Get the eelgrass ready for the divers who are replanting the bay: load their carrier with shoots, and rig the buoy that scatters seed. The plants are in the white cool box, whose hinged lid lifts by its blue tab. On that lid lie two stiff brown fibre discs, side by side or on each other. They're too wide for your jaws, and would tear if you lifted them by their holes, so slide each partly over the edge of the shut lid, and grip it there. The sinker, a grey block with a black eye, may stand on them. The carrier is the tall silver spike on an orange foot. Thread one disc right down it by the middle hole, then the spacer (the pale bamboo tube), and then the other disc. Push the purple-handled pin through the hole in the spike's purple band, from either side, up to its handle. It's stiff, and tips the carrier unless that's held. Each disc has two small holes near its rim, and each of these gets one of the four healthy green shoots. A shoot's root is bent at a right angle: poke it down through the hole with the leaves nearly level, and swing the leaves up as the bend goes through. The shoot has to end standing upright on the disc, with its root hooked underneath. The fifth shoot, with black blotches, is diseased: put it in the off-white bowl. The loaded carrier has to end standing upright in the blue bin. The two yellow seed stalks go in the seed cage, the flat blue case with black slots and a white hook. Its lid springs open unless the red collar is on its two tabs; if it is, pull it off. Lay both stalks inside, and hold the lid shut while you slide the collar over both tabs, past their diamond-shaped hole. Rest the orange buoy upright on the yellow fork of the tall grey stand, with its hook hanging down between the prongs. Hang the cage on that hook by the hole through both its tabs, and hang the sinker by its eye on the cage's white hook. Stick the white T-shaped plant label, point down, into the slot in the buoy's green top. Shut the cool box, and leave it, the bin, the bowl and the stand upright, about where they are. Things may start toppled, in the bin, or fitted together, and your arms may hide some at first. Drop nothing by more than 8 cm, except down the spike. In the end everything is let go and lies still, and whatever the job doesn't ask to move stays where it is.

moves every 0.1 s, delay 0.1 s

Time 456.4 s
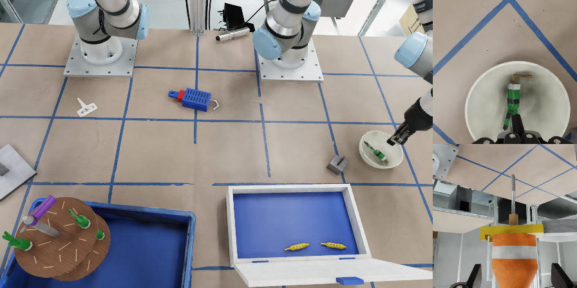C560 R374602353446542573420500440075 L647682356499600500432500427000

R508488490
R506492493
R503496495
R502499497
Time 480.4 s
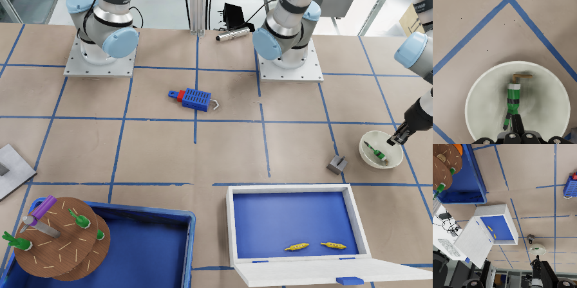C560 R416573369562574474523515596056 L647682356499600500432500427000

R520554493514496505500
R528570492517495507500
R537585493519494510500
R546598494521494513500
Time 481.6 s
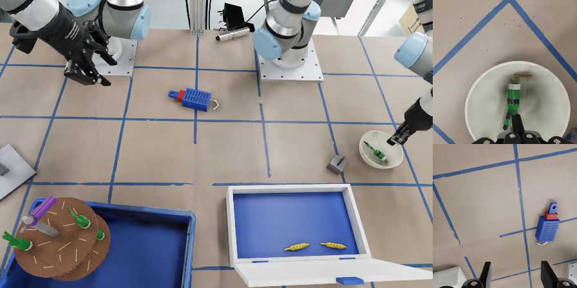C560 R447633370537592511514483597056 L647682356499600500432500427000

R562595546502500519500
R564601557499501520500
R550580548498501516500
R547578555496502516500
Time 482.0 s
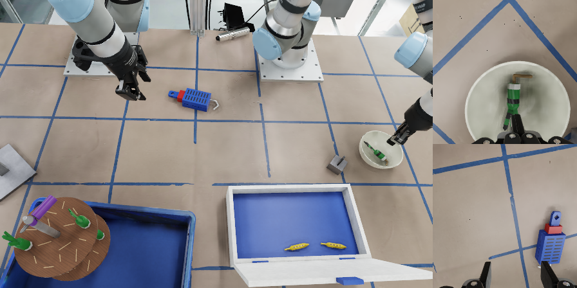C560 R462656379522597514517483597056 L647682356499600500432500427000

R542575560494502515500
R539574567493503514500
R534571570491503513500
R527564568491503511500
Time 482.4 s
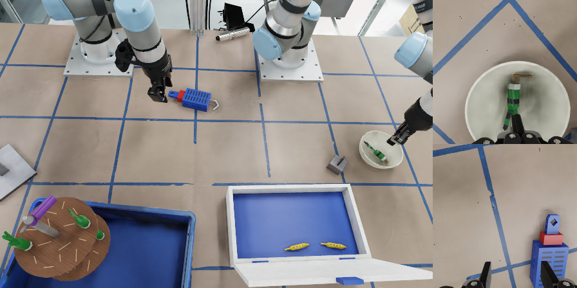C560 R473674392510599509520489597056 L647682356499600500432500427000

R520553562491503509500
R513542552492502506500
R508530538494502504500
R504519525496501502500
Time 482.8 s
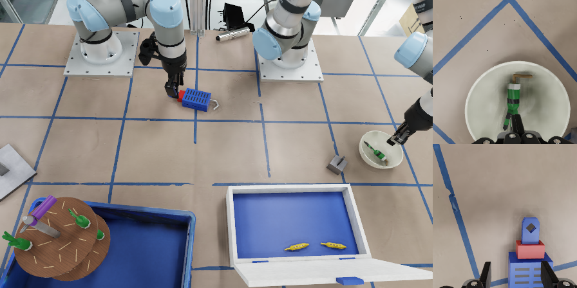C560 R479688407502600502523498597056 L647682356499600500432500427000

R502511515
R501506508
R500503504
R500502502
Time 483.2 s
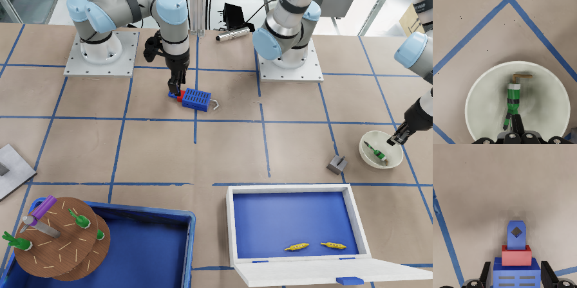C560 R480691412500600499524501597056 L647682356499600500432500427000

R500501502
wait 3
L497500498
L488501495499499500500
L473502490498497501500
L455503484498496502500
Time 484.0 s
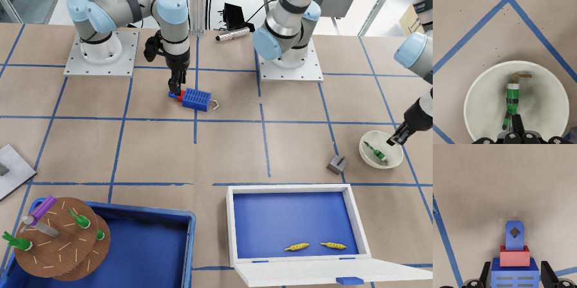C560 R480691412500600499524501597056 L646682356499600500432500426000

L435504479497494503500
L415505476496493505500
L396505476496491506500
L379506479496490507500
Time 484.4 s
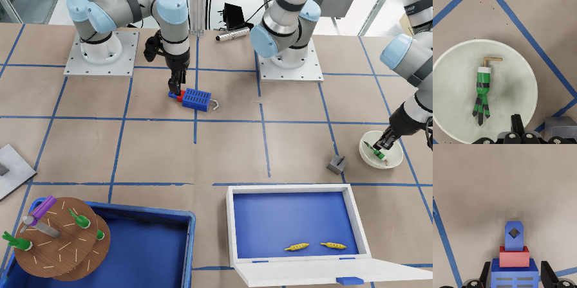C560 R480691412500600499524501597056 L632683351497600498436496423000

L364506485496489509500
L392505491497491507500
L383505499498491509500
L375505508499490510500
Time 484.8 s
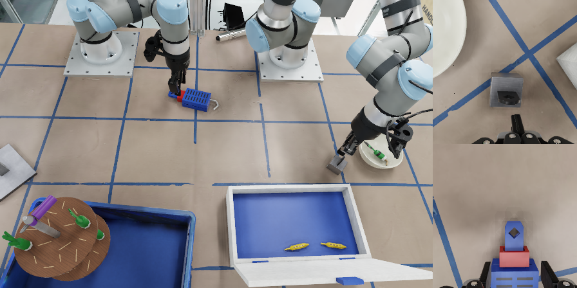C560 R480691412500600499524501597056 L603685347491599494443490419000

L399504509500492508500
L386504518501491509500
L376504529502490511500
L401503526502492509500
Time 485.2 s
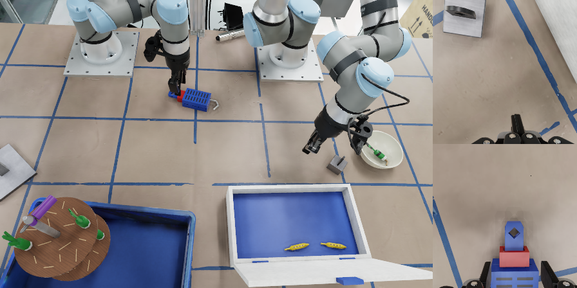C560 R480691412500600499524501597056 L576686350484598493450486415000

L389503537503491510500
L384503549505491511500
L407502541504493509500
L400502553506492510500
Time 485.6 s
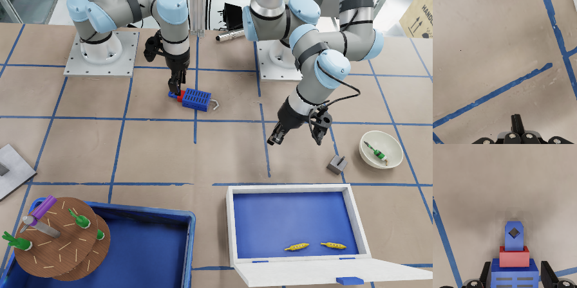C560 R480691412500600499524501597056 L550686358476597494458484411000

L399502563508492510500
L395501575510491511500
L418501562508493508500
L422501568509493508500
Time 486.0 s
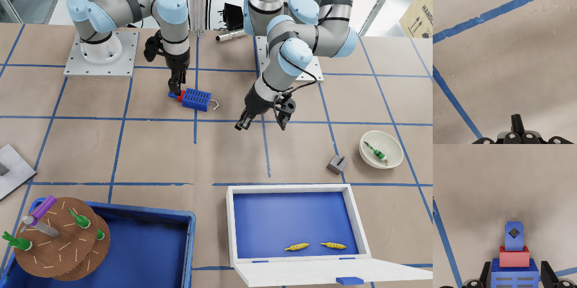C560 R480691412500600499524501597056 L526687372469595498465487407000

L428500571509494507500
L431500575510494507500
L437500576511494507500
L446499570510495506500
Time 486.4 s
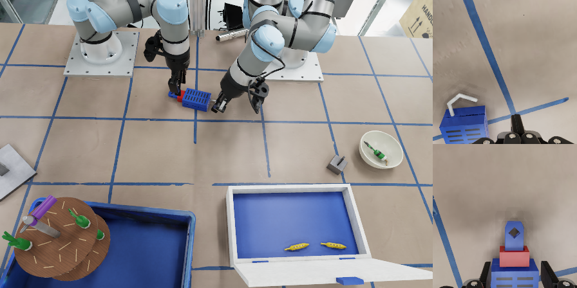C560 R480691412500600499524501597056 L508687389463593503471492405000

L458499560509496505500
L470499545507497503500
L481500529504498502500
L489500517
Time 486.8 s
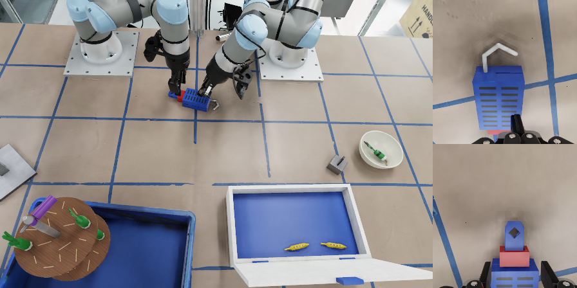C560 R480691412500600499524501597056 L497687404459591509475498403000

L495500509
L497500504
L499500502
hold
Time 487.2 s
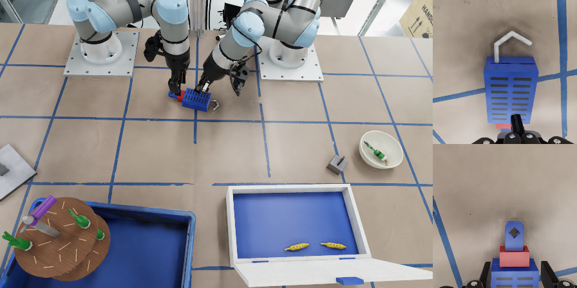C560 R480691412500600499524501597056 L495687407458590510476499403000

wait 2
R500506500 L499505501
R500511500 L499509501
R499517500 L499514501
R499520501 L500518501
R499522501500501501500 L500517500
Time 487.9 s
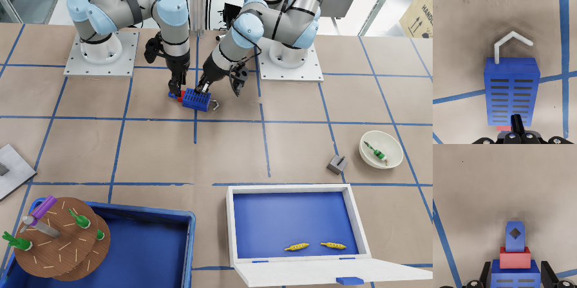C560 R480693412500600499524501597056 L495689407458590510476499403000

R499523501 L500516500
R499521501 L500513500
R499519501 L500511500
R499517501 L500509500
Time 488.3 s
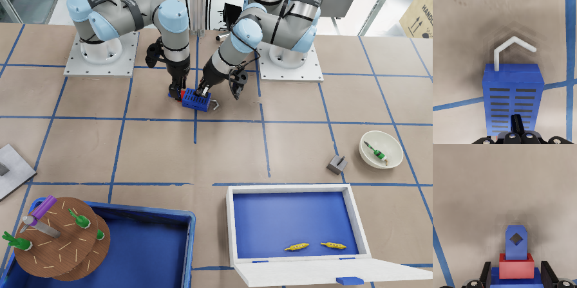C560 R480698412500600499524501597056 L495692407458590510476499403000

R500516501 L500508500
R500512501 L500506500
R500508501 L500504500
R500505501500500500460 L500502500
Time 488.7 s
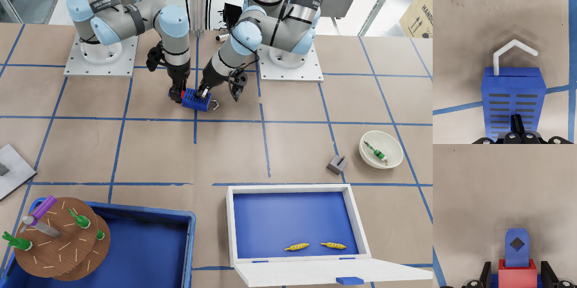C560 R480702412500600499524501597056 L495694407458590510476499403000

R500503501500500500460
R499502501500500500460
hold
R499501501501500500460
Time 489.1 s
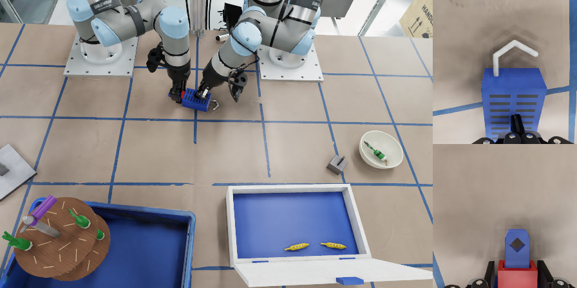C560 R480703412500600499524501597044 L495695407458590510476499403000

R499501501501500500461
R499501501501500500462
R499501501501500500462
hold
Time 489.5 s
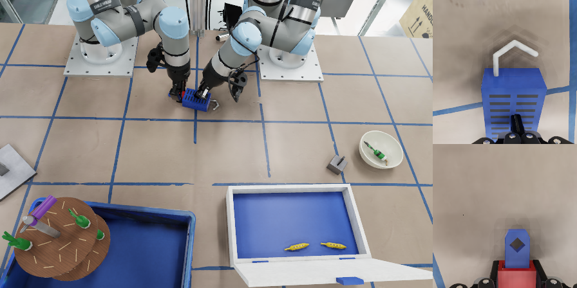C560 R480703412500600499524501597039 L495695407458590510476499403000

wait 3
R497501502
R495501502
R491501503
R487501504
R484501505
R482501505
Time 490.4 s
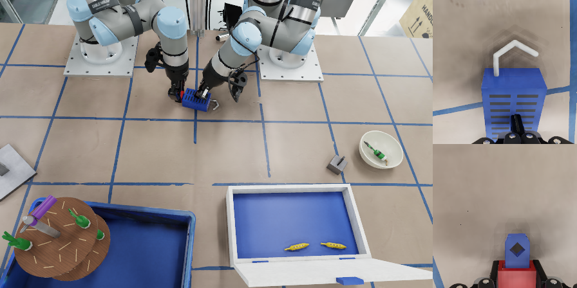C560 R479703412500600500524500597039 L495695407458590510476499403000

R481501506
R481501506
R485501505
R486501505
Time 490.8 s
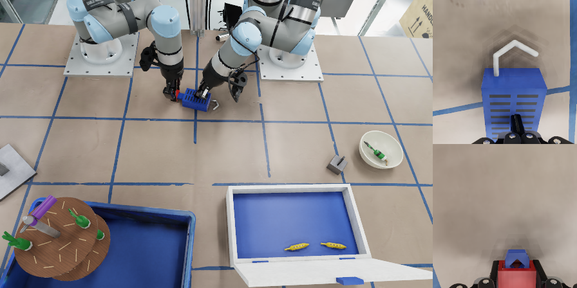C560 R474703413500600500524500597039 L495695407458590510476499403000

R486501504
R487501504
R487501504
R488501504
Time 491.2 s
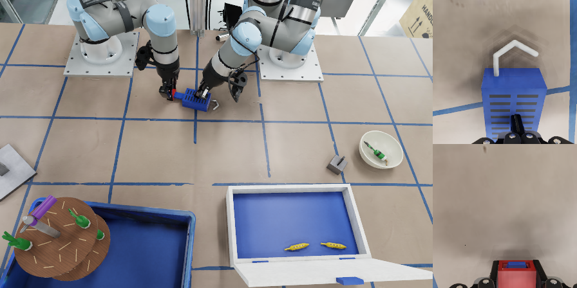C560 R471703414500600499524500597039 L495695407458590510476499403000

R488501504
R490501504
R490501504
R491501503
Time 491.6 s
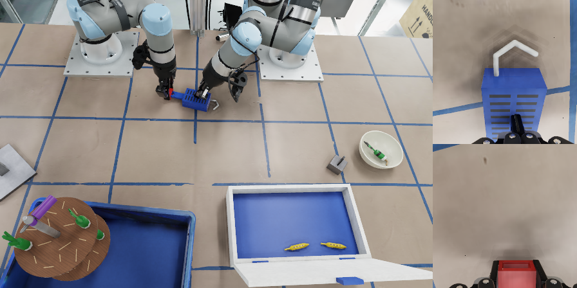C560 R469703415500600499524500597039 L495695407458590510476499403000

R492501503
R492501503
R493501503
R494501503
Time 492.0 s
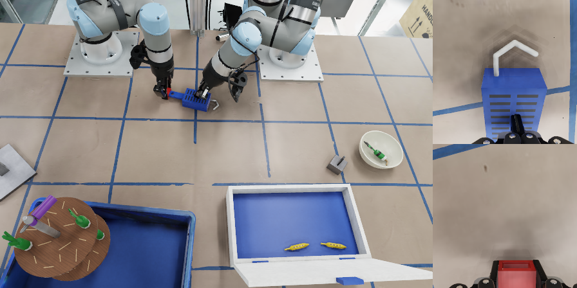C560 R467703415500600499524500597039 L495695407458590510476499403000

R495501503
R495500502
R495500502
R495500502
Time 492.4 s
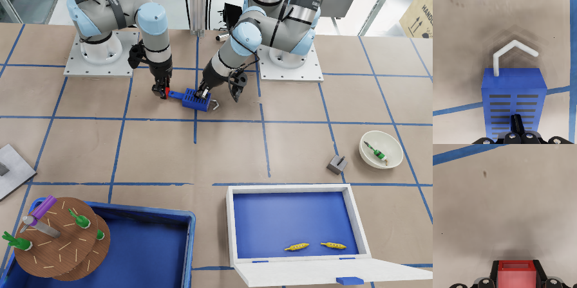C560 R466703416500600500524500597039 L495695407458590510476499403000

R496500502
R496501502
R496501502
R496501502
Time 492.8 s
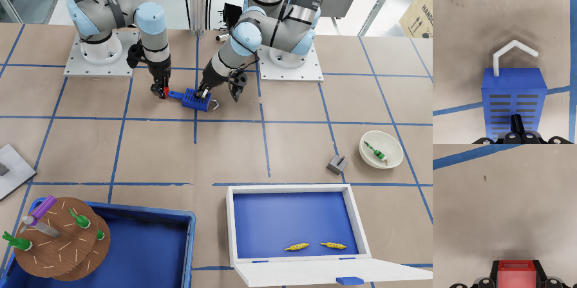C560 R465703416500600500524500597039 L495695407458590510476499403000

R495501502
R495500502
R496500501
R497500501
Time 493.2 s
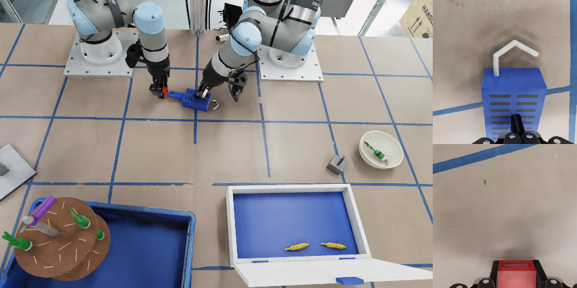C560 R464703416500600500524500597039 L495695407458590510476499403000

R498500501
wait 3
L501496502
L502491505
L503487508
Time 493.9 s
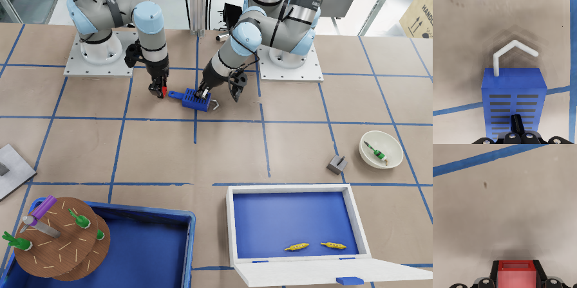C560 R463703416500600500524500597039 L495695407458590510476499403000

L503484511
L504484513
L504484515
L504487517
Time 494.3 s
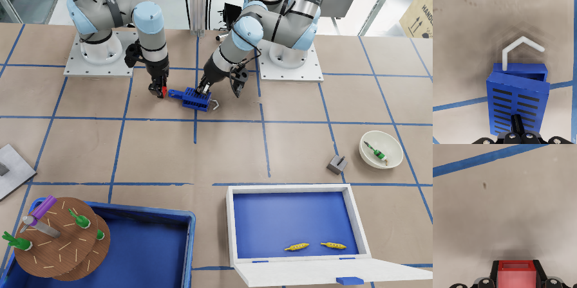C560 R463703417500600500524500597039 L496691409458590510476500403000

L504488519
L505491520
L505493520
L504495516
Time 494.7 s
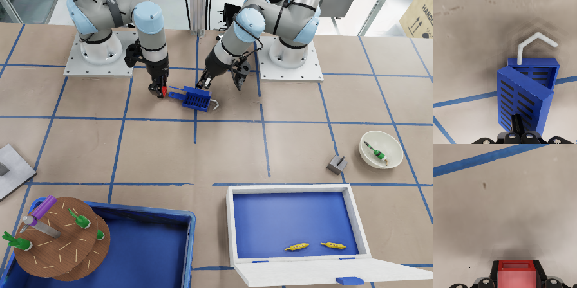C560 R463703417500600500524500597039 L497688414458590510476500403000

L503492514
L503490512
L502485509500500500520
L501482506500500500520
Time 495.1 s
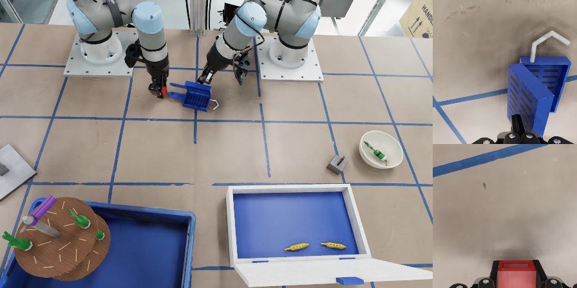C560 R463703417500600500524500597039 L498687417458590510476500403000

L501479503500500500520
L500477501500500500520
L500476500500500500508
L500476499
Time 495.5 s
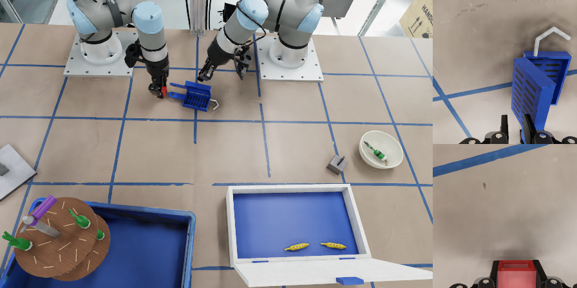C560 R463703417500600500524500597039 L498682419458590511476500403020

L500481499
L500486499
L499492499
L499495499
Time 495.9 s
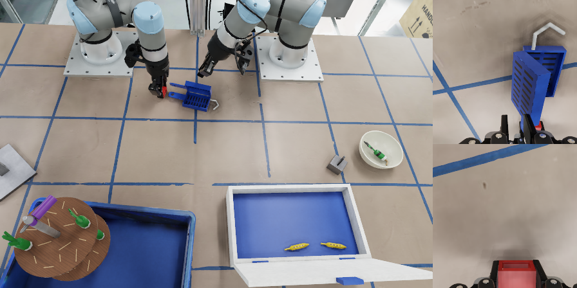C560 R463703417500600500524500597039 L498678419459590511476500403020

L499497499
L500498499
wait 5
L500498492
L503494472498499499500
L508489442496497497500
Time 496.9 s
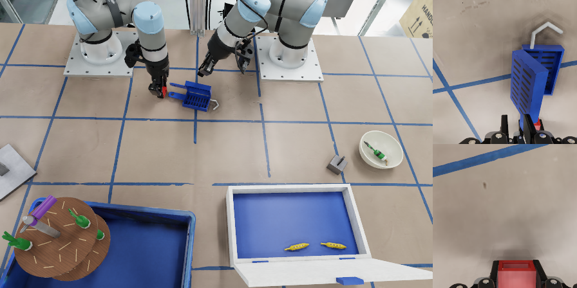C560 R463703417500600500524500597039 L498677418458590510476500403020

L518485405494495494500
L532481368492492492500
L529485388493493493500
L544485365492492491500
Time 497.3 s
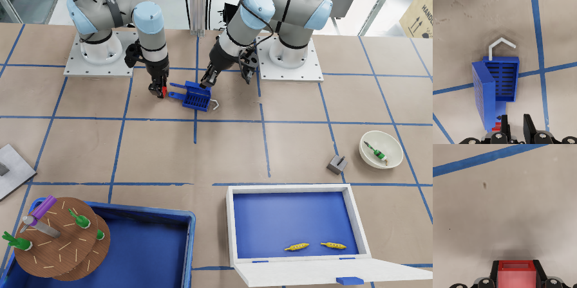C560 R463703417500600500524500597039 L501673398461592505479496402020

L536490399494494493500
L555490373493492490500
L545493402495494492500
L569494374494492490500
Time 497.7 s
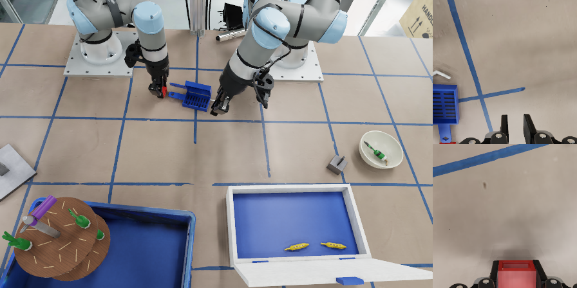C560 R463703417500600500524500597039 L511670370468595497485491402020

L556496403496494492500
L582498377495492490500
L566500406496494492500
L593503385495492489500
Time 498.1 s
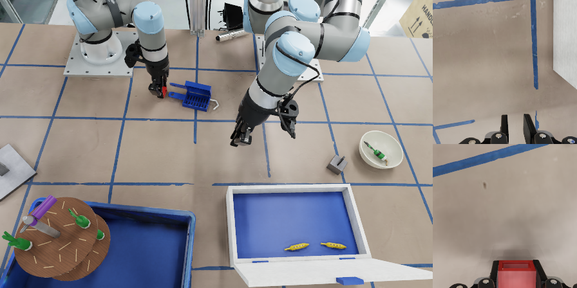C560 R463703417500600500524500597039 L525669343475596491490488401020

L574504413497494491500
L600507397497492489500
L578506423498494492500
L601510412498492490500
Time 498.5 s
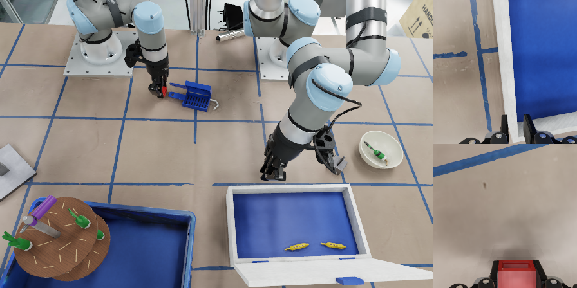C560 R463703417500600500524500597039 L545669318483598486494485401020

L578509435498494492500
L595512429498493491500
L603514431499493491500
L603514436499493491500
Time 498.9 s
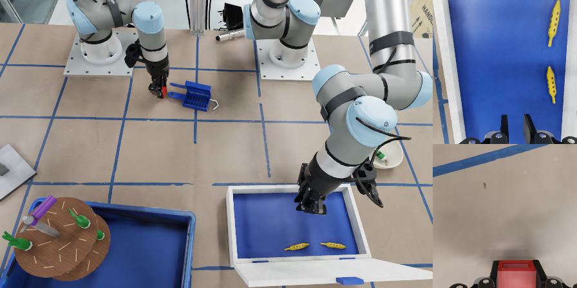C560 R463703417500600500524500597039 L566671300491598483499483401020

L587513449500495492500
L561510466500496495500
L537507481500498497500
L519505490
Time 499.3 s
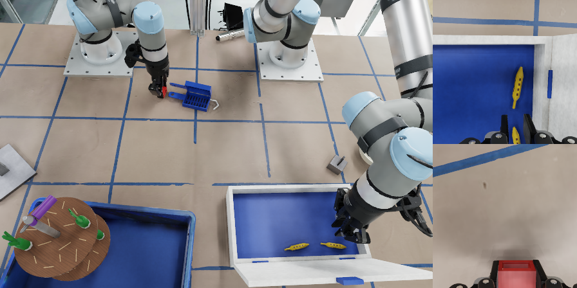C560 R463703417500600500524500597039 L587673286498598482502482402020

L509504496
L504503498
L502502499
L501502499
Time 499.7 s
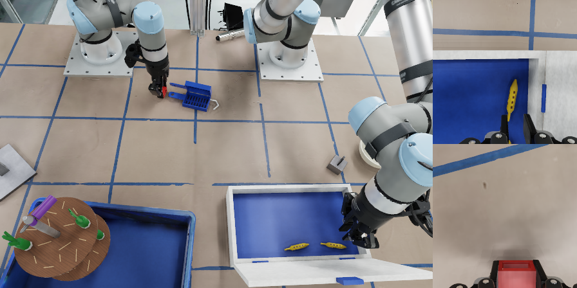C560 R463703417500600500524500597039 L590674285499598482503482402020

hold
hold
hold
hold
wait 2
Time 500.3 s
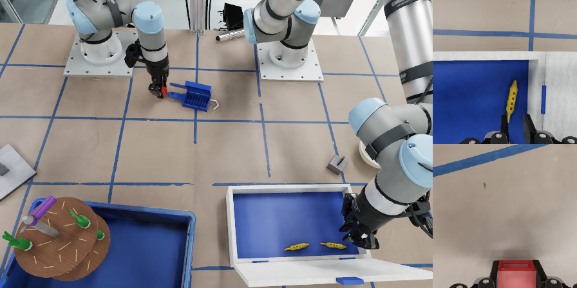C560 R463703417500600500524500597039 L590674285499598482503482402020

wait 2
L500505499
L500510498
L500516497
L499520497
L499522497
L499523497
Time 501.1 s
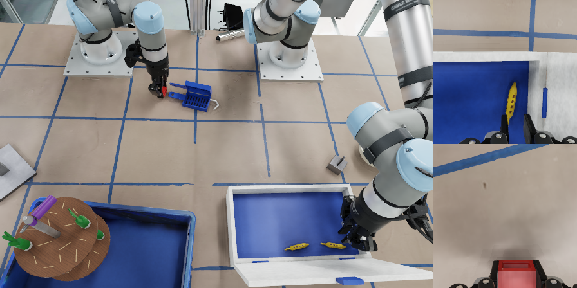C560 R463703417500600500524500597039 L590677284499598482503482402020

L499524497
L499524497
L499524497
L499524497
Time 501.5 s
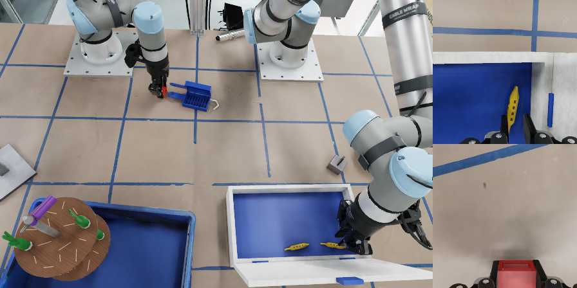C560 R463703417500600500524500597039 L590683283499598482503482402020

L499522497
L499520497501499499500
L499518498
L499516498
